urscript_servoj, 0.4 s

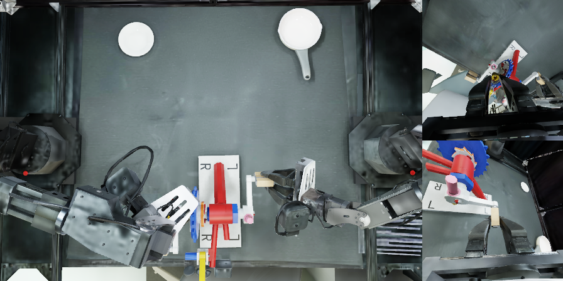R joints 34 -14 51 -75 43 77, -70 -122 142, 27 77 -58, 90 1 43, 16. L joints -19 8 -11 0 90 -152, -140 84 226, 0 -2 -100, 67 -74 2, 17. Camera -21 -3 832, 6 1 -100, 0 -100 -1
servoj([0.5987, -0.2529, 0.8901, -1.3099, 0.7572, 1.3466]) # right
rq_move(189) # right
servoj([-0.3298, 0.1339, -0.1876, -0.0013, 1.5758, -2.6543]) # left
rq_move(184) # left

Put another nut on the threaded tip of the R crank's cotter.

rq_move(194) # right
servoj([-0.3266, 0.1557, -0.1426, -0.0056, 1.5268, -2.6526]) # left
rq_move(255) # left
